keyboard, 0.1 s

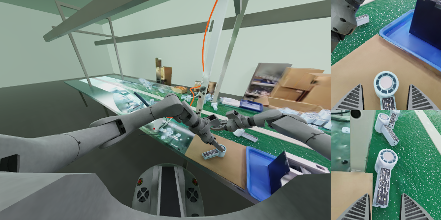R 394 488 584, -47 65 60, 62 -24 75, 50. L 313 448 374, 71 71 6, 8 0 -100, 74. Base. Camera 557, 0 50 87, 100 -1 0

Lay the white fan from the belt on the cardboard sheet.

L> a4 r9 w1
